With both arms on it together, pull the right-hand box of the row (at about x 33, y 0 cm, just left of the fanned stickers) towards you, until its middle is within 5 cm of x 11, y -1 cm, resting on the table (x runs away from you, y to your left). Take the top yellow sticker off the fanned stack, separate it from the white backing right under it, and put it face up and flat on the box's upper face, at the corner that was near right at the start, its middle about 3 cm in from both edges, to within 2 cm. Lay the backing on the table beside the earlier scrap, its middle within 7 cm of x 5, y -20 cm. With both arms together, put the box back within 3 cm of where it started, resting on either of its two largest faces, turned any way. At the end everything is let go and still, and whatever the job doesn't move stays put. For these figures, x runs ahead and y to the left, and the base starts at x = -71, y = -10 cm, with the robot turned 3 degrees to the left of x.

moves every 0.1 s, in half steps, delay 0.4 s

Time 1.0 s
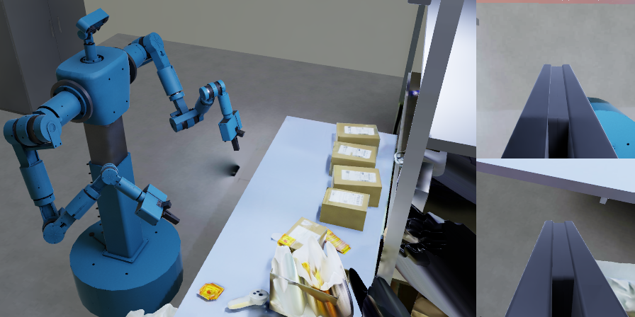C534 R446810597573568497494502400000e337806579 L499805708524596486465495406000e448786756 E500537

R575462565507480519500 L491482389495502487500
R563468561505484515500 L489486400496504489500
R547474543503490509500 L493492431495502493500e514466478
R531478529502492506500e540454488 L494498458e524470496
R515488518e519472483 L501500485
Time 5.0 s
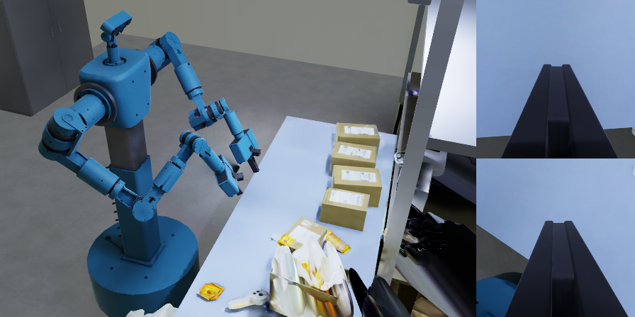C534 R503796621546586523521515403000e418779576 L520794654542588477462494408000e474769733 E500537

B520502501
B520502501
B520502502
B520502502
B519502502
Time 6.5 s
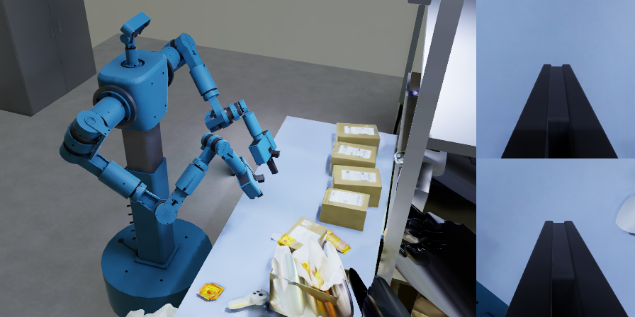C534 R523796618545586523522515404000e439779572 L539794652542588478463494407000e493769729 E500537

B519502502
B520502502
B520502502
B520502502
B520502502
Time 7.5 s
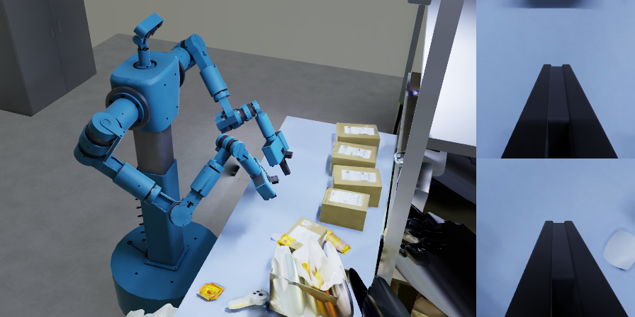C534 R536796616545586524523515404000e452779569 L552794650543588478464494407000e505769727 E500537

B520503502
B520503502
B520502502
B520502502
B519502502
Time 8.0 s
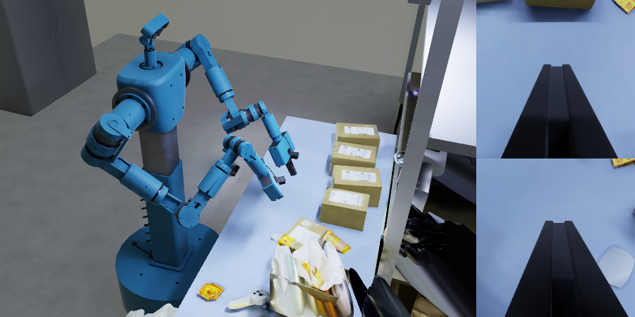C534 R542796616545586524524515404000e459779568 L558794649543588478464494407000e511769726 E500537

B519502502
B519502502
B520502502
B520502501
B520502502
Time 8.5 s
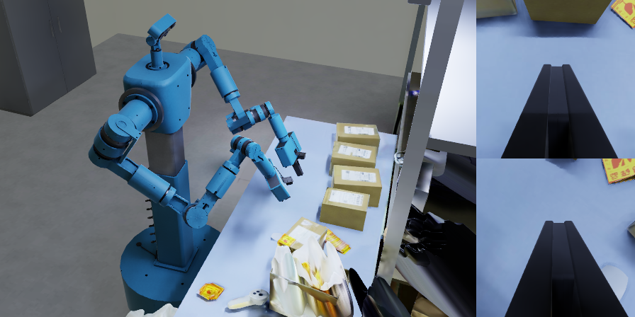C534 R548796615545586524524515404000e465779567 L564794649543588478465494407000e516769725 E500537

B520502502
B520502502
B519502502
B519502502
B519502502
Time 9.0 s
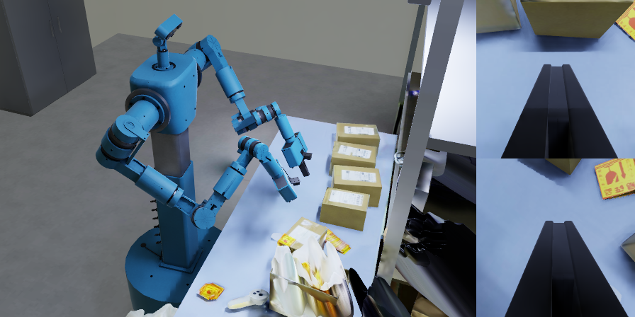C534 R555796614545586524524515404000e472779566 L571794648543588478465494407000e523769724 E500537

B520502502
B520502502
B520502501
B520502501
B519502502
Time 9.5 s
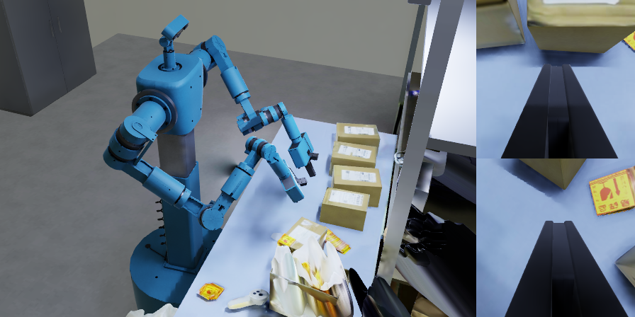C534 R561796613545586525525515404000e478779565 L577794647543588479465494406000e528769724 E500537

B519502502
B519502502
B520502502
B520503502
B520503502
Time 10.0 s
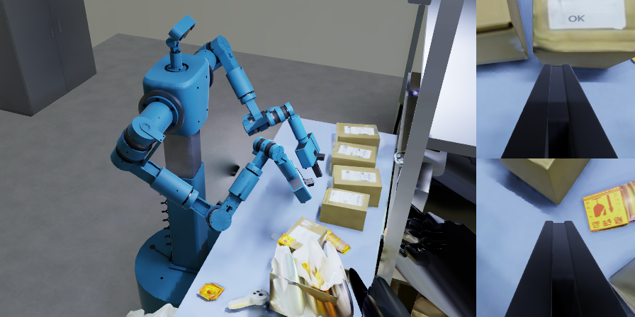C534 R568796612545586525525515404000e485779563 L583794646543588479466494406000e534769722 E500537

B520502502
B520502502
B519502502
B519502502
B519502501
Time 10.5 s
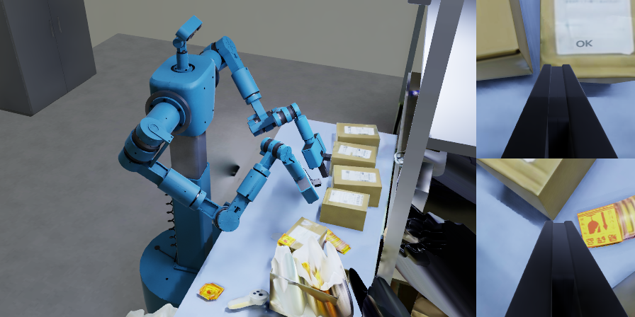C534 R575796612545586525526515404000e492779562 L590794646543588479466494406000e541769722 E500537

B520502502
B520502502
B520502502
B520502502
B515502501
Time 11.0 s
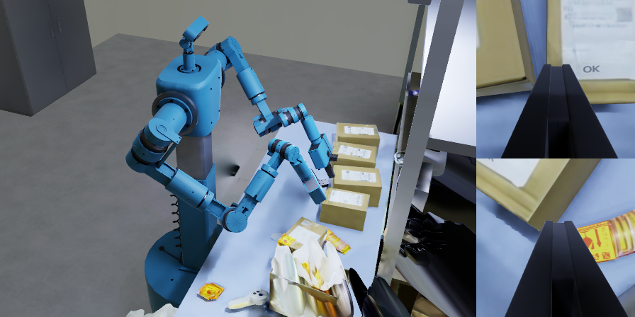C534 R581796611544586525526515405000e498779561 L596794645543588479467494406000e546769721 E500537

B510502501
B505501500
hold
hold
hold
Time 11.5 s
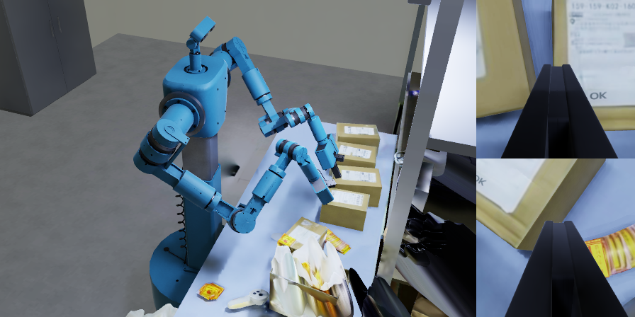C534 R587796611544586525526515405000e505779560 L602794645543588479467494406000e552769720 E500537

R516506504 L515506500
R531512508 L530512502
R550528501 L549528499501500498500
R565540495e513480488 L562542494e531478523
R542560493e499494480 L542558495e523492523
R520574490499500498500 L525570500
R507562494 L508558500
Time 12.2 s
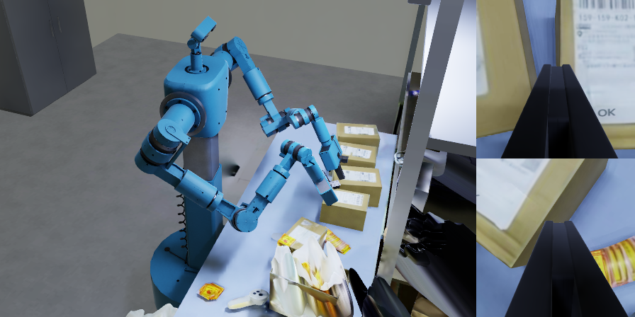C534 R593799611544586526526515405000e507778561 L608797644544588479467494406000e554769721 E500537

R501540498 L502540501
R504522507e502490485 L498522494
R505512517e510482485 L495512489
R505506511 L495504489
R504500509 L496500493
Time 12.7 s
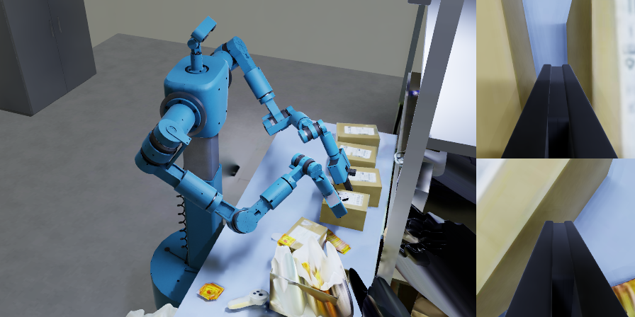C534 R602813611545585526527515405000e506778560 L616812643544588480467495406000e557769725 E500537

R502498508 L498500494
hold
hold
hold
R486500504 L486500502
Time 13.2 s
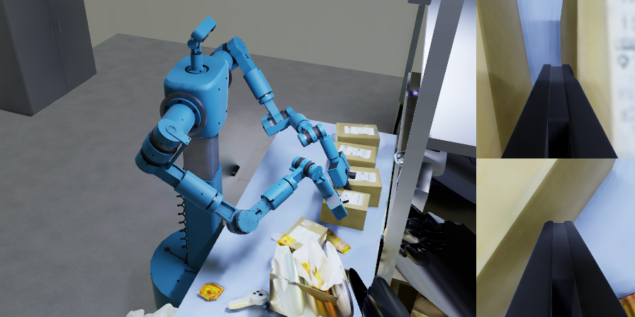C534 R603816613545586526526515405000e507777558 L616814642545587481467496406000e556769724 E500537

R475502507 L472500505
R451500511 L449502509
R429500515 L428502511
R417502524e464528481 L416502518
R411502530e462532487 L410502526
R411502532 L409504530
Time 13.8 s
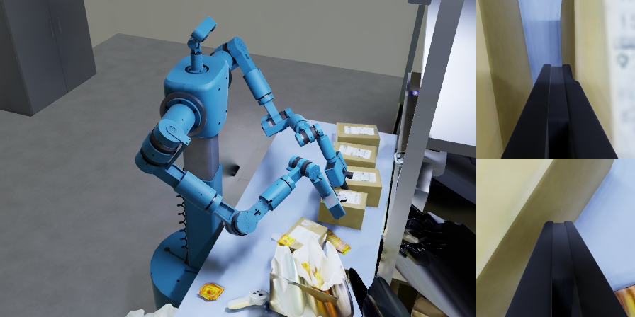C534 R599816613545586525526514405000e505779558 L612814643544588481468496405000e554772725 E500537

R411502540 L410504534e444558515
R412502544 L411506538e435560511
R414502543 L409506539
R420500542 L418502534
R426500540e463536541 L426504532
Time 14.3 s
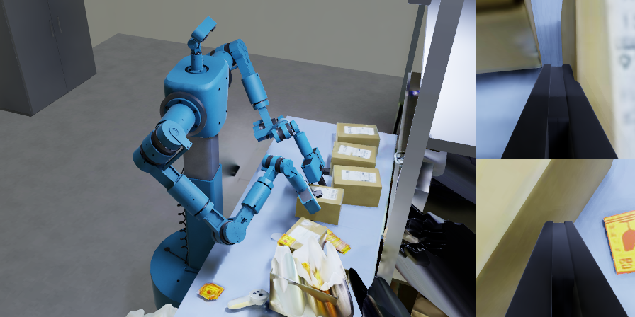C534 R576816620545586525526514404000e495787556 L589814650545587481468496405000e545784729 E500537

R449500528e469530539 L448502522e422540494
R468500519 L464502514
R484500510 L483500505
R495500505 L494502500
hold
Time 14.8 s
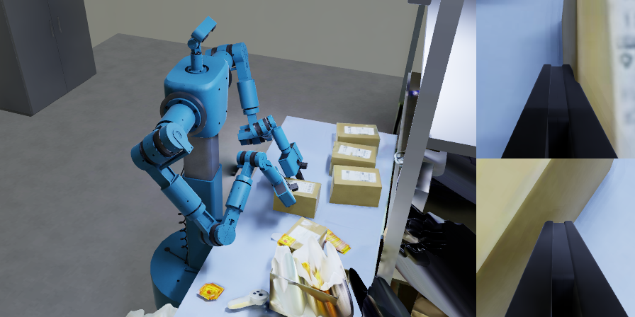C534 R556816630546586525526514404000e487795562 L569814660545587481468496405000e531796731 E500537

hold
hold
R499500496 L501500502
R497500490 L502500508
R501494479501508502500 L505494517
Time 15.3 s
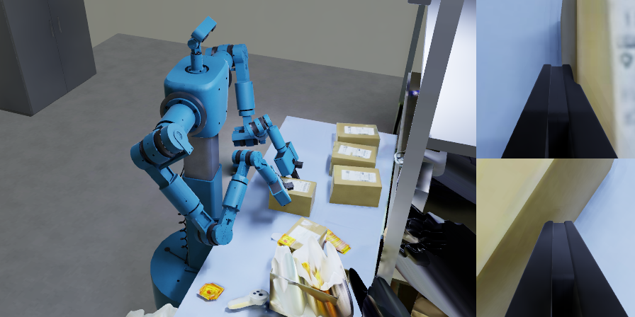C534 R552816632545586525526514404000e484798565 L565815662544588481468495405000e524799731 E500537

R506490469501516504500 L507488525e487508507
R520486458501534510500e509502535 L505476544e488510509
R532484448502548514500e522496552 L500466562
R543486460504554514540 L497460565
R550490464502560516540 L494456562
R552494472503560518540 L493468545e341484445
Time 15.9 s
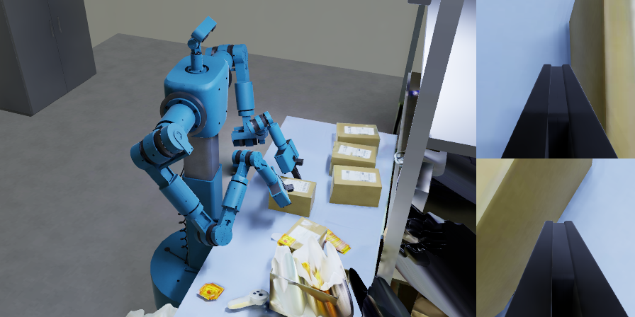C534 R552815627545587521516515402000e485797566 L565812666544588480467495406000e522800731 E500537

R552494476503560518538 L488480526501498504500e368468463
R528492488501534510522 L485492514497498505500
R530492488501534510507e520434505 L495494505
R549498475502556516500e552428515 L495498503
R560504468500560516500 L497498503
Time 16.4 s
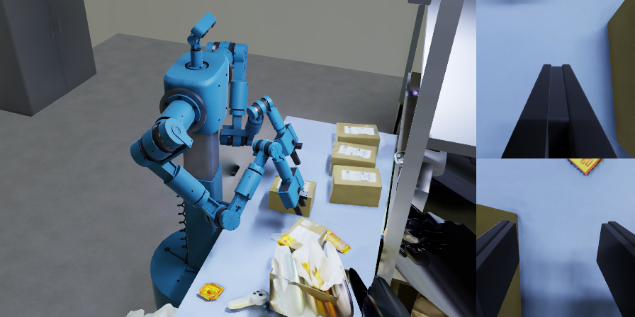C534 R564814615536593499459515410050e492790579 L565803681545587481467496406000e507799729 E500537

R565514470500560516500
R551538474501542512500
R538554478500522506500e527470491
R521546484501510504500e516482481
R509530485
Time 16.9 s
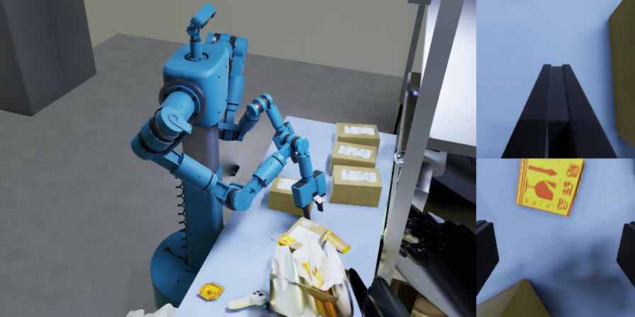C534 R577815609519597486420507441064e502774585 L564802682544587480467495406000e498794731 E500537

R503516495
hold
hold
hold
hold
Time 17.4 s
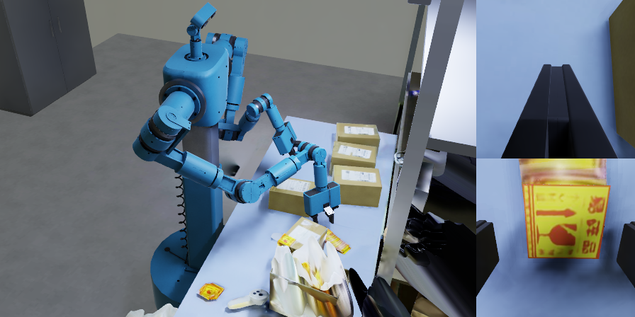C534 R585824605513598485411505454064e509767586 L564802682544587480467495406000e498794731 E500537

R499508496
R497516495498502501500
R498520494 Le485496491
R501522496e502498483 Le485496491
R499518496e505494478
R500512494
R501506498
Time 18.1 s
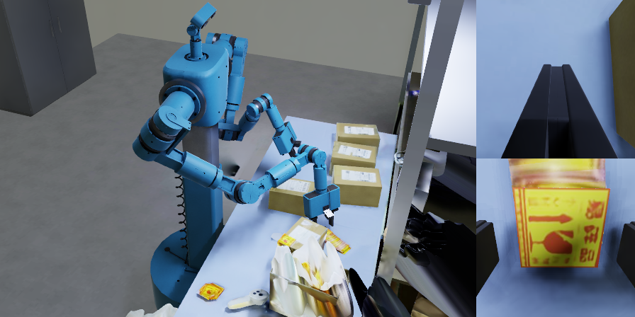C534 R585827604513598484411504455064e508768586 L564802683544587480467495406000e498794731 E500537

hold
hold
hold
hold
R502496501
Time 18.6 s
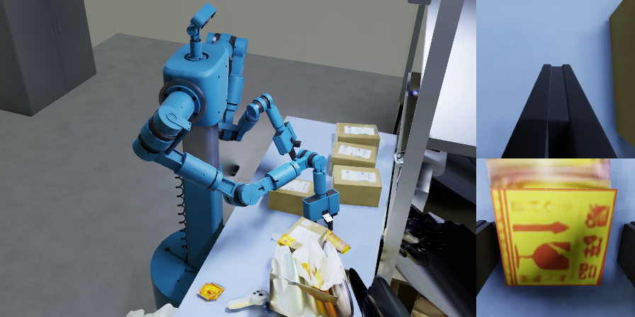C534 R584832603512598484411504455064e508768583 L564802683544587480467495406000e496794730 E500537

R503494503
R502496501
hold
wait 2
R500498500500500500495
R500498500500500500495
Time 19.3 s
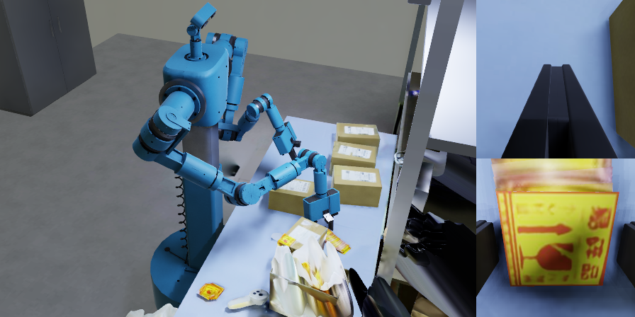C534 R585831603512598484411503455064e509767583 L564802683544587480468495406000e496794730 E500537

R500500500500500500494
R500500500500500500494
R500498500500500500494
R500498500500500500494
R500500500500500500494
R500500500500500500494
R500498500500500500495
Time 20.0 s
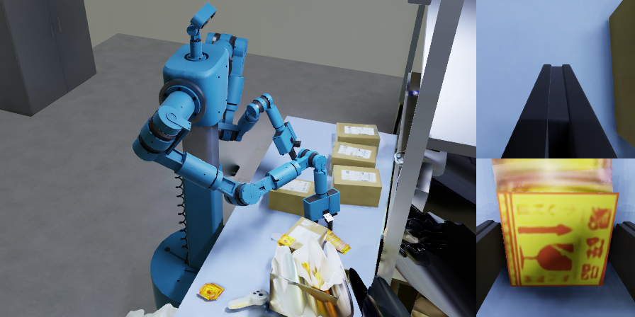C534 R585831603512598484411503455056e509767583 L564802683544587480468495406000e496794730 E500537

R500500500500500500495
R500500500500500500507
hold
hold
hold
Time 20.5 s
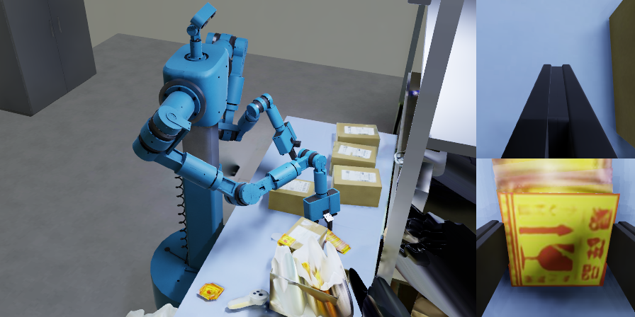C534 R585831603512598484411504455052e509767583 L564802683544587480468495406000e496794730 E500537

R500488500
R500476500
R493460514
R487448530
R493468520e509488496
R500492506e505492488
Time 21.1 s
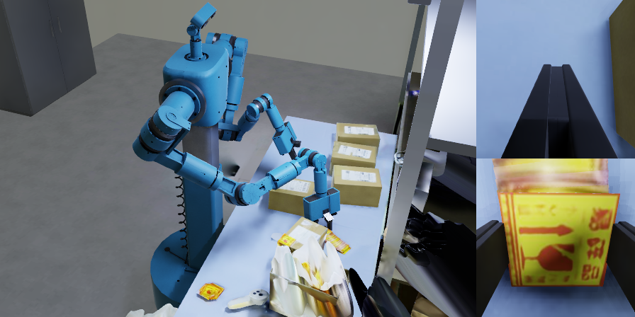C534 R585830603512598483411503455052e509767583 L564802683544587480468495406000e496794730 E500537

R501498496
hold
hold
R499482502
R497466503
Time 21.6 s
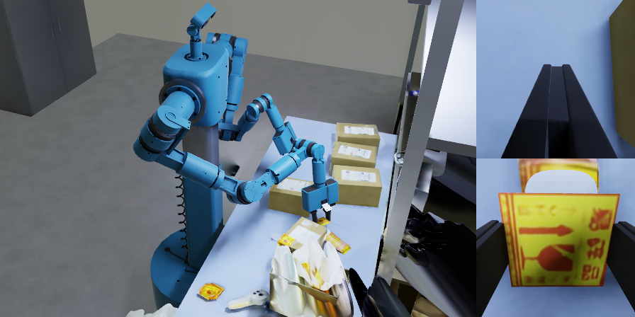C534 R583822608512598484411503455052e511765583 L564802683544587480468495406000e496794730 E500537

R492436510500492500500
R486410516501486502500
R461412539503470505500
R438422562504454509500e514482496
R421456577505444511500e503496503
R414486583505438511500
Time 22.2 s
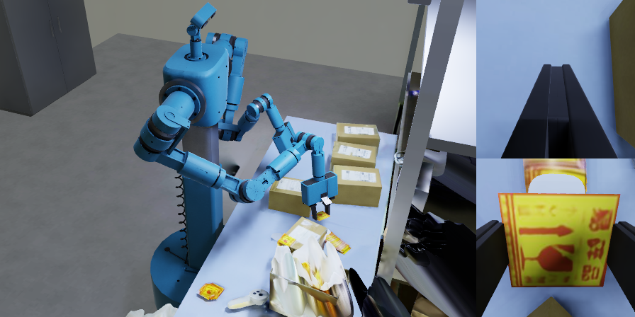C534 R581812608512598484412502452052e512763583 L564802683544587480468495406000e496794730 E500537

R409500586505442511500
R408504589505448511500
R417514578504464507500
R427522569501480504500e485514523
R452530546501490502500e493506504
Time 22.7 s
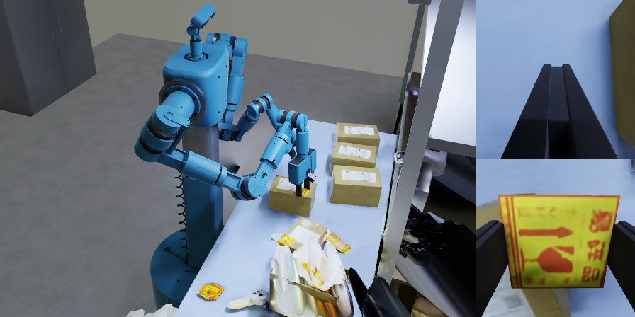C534 R562798627508599493445498417052e514761585 L564802683544587480468495406000e496794730 E500537

R475534521
R487530507
R496522501
R498510501e508490483
Re511488487
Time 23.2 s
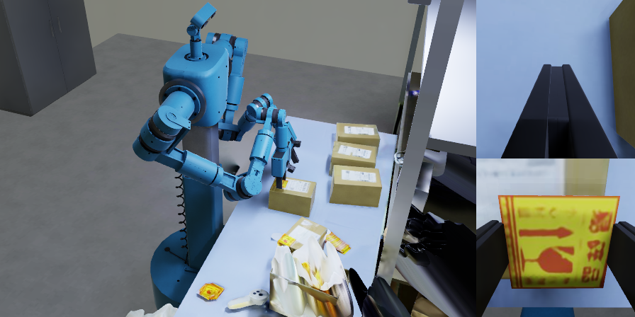C534 R544804645504600497467498405052e510765591 L564802683544587480468495406000e496794730 E500537

R501500496
hold
hold
R500498500500500500514
R500498500500500500510
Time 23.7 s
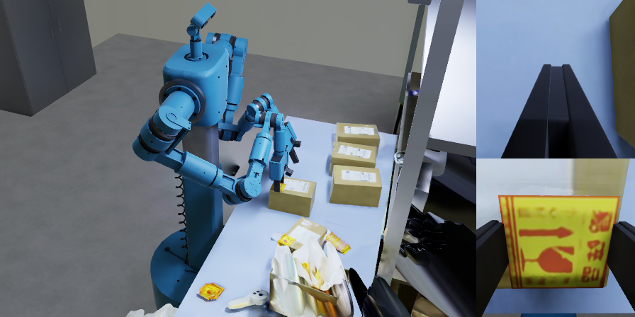C534 R543808646504600497467498406052e509766589 L564802683544587480468495406000e496794730 E500537

hold
hold
hold
hold
hold
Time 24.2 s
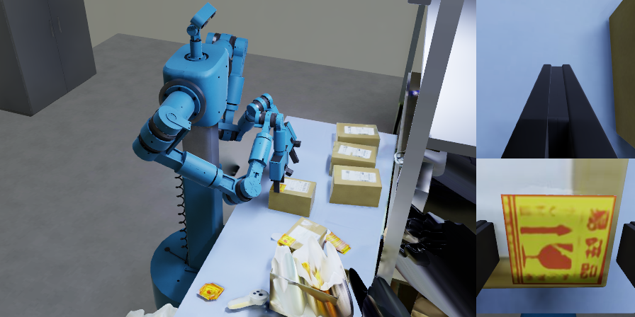C534 R543808646504600497467498406063e509766589 L564802683544587480468495406000e496794730 E500537

R501484498
R503468497
R529458476500506500462
R551452451499512498462e536456464
R572468429498524494474e530462449
R589486414498538494490
R590496410498546494500
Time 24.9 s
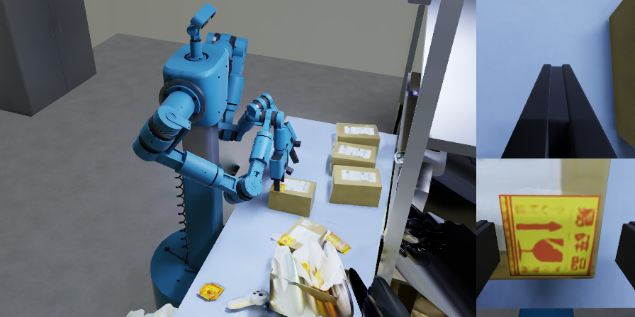C534 R544804644503600496467498406056e511764588 L564802683544587480468495406000e496794730 E500537

R590498410498550492500
R587508413498550492500
R585520413498548492500
R568558428498544494500
R552590445498540494500e481530505
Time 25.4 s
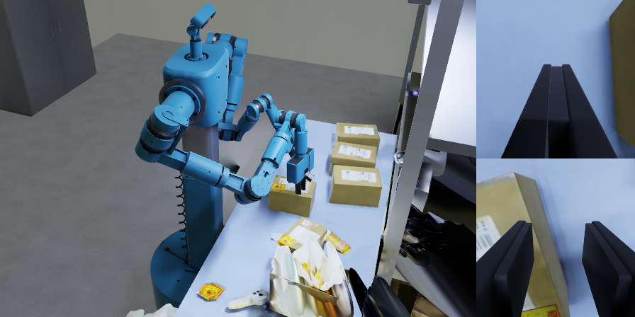C534 R565799624507600494439499421026e517757578 L564802683544587480468495406000e496794730 E500537

R529596468499524496500e476536512
R509594485500512500500
R502572493
R501552496
R501532498
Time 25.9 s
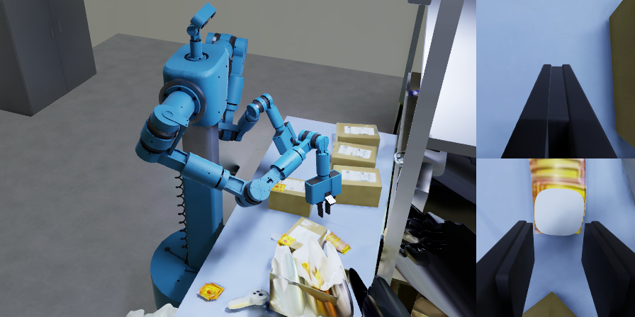C534 R584812605511599489412504452025e516757574 L564802683544587480468495406000e496794730 E500537

R499522498
R499512498
hold
hold
hold
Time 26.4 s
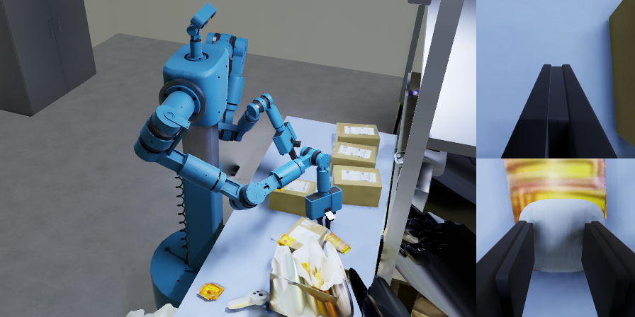C534 R585828603510599489410504456025e513762576 L564802683544587480468495406000e496794730 E500537

R500506500502500499500
R498516501504498499500
R498514499
R499510498
R497506505
R494502508
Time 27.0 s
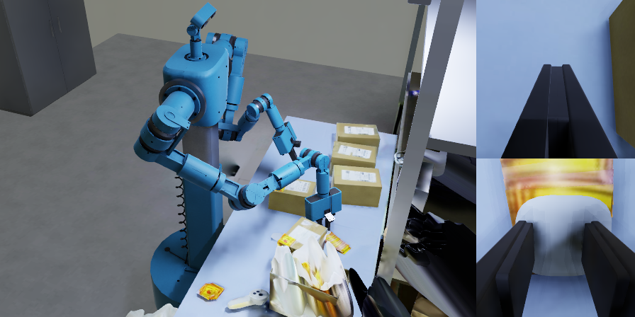C534 R585829604510599489411504455025e512763576 L564802683544587480468495406000e496794730 E500537

R491500515
R490500517
R492500517e503496497
R495500512e504492493
R496500507
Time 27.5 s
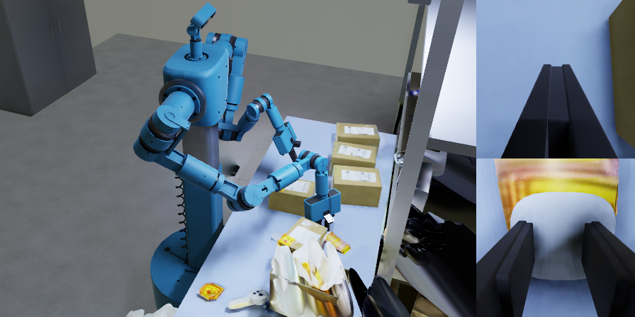C534 R585831604511599490411506455025e511764576 L564802682544587480467495406000e496794730 E500537

R494502510
R495502512
R495500512
R494500510
R496500507
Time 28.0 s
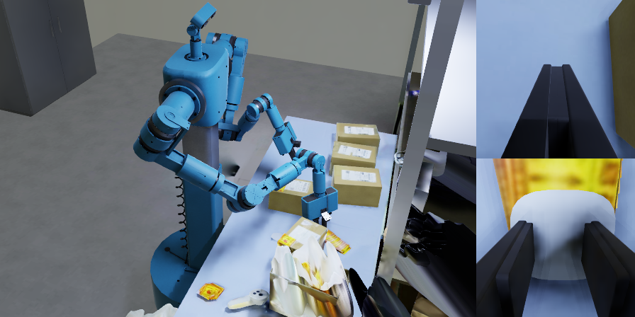C534 R583832608511599490411505455025e511764576 L564802682544587480467495406000e496794730 E500537

R495502505
R496500507e504492493
R496500507e506492492
R499500502
R497500505
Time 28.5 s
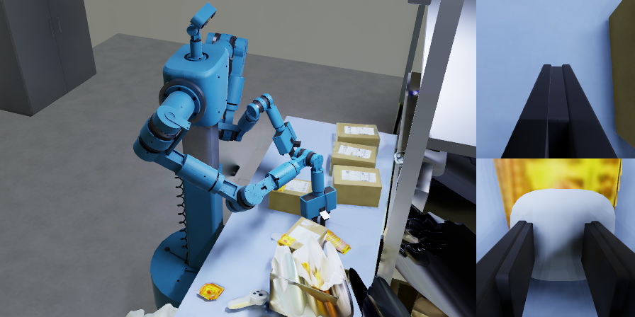C534 R582832610511599490411505455025e511764577 L564802682544587480467495406000e496794730 E500537

R499500504
R499494502
R500488500
R500488500500500500539
R500488500500500500539
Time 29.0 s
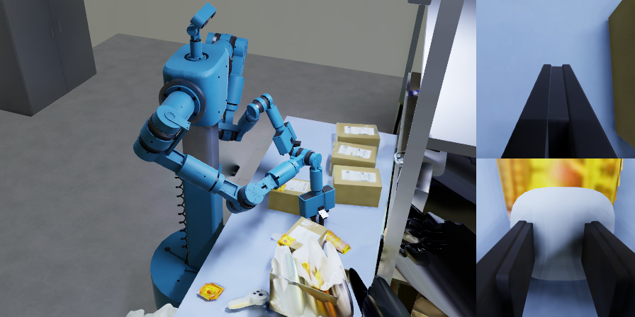C534 R581832612511599490411505455025e511764576 L564802682544587480467495406000e496794730 E500537

R500494500500500500526
R502498499500500500511
Re504494493
hold
R500500500
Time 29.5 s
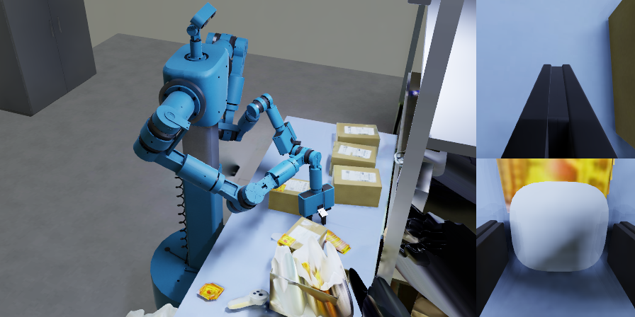C534 R580831612510599490411505454054e511763576 L564802682544587480467495406000e496794730 E500537

R500500500
hold
hold
hold
hold
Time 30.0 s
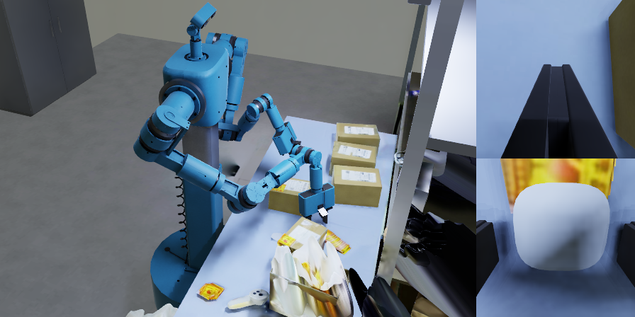C534 R580830612510599490411505454064e512762576 L564802682544587480467495406000e496794730 E500537

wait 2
R498506501507500511500
R497514503513500519500
R500512500510500514500
R500508500503500505500
hold
R500504500
hold
R500498500500500500495
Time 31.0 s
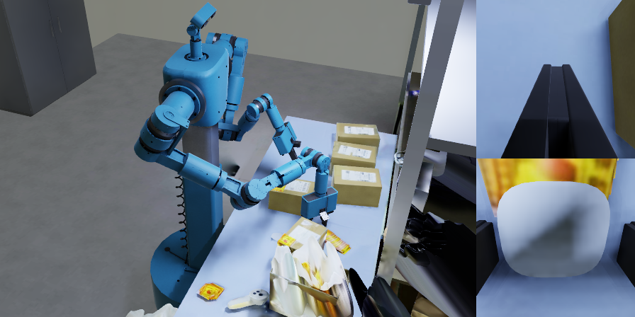C534 R579833612501600497411499455064e514760577 L564802682544587480467495406000e496794730 E500537

R500498500500500500495
R500498500500500500494
R500500500500500500494
R502500499500500500494
R500498500500500500494
